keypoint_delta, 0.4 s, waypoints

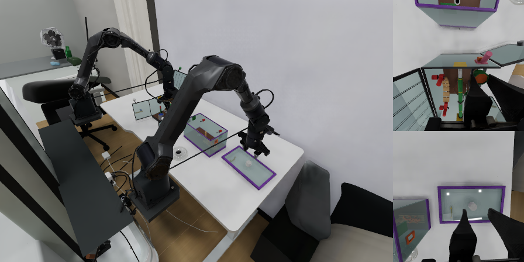R 242 560 571, 13 97 20, 63 8 -77, 47. L -139 524 876, 0 100 0, -72 0 -70, 30. Camera 653, 0 61 79, 100 0 0

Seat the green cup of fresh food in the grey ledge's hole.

R500500500498500503503501495 L499501497505500510491500496
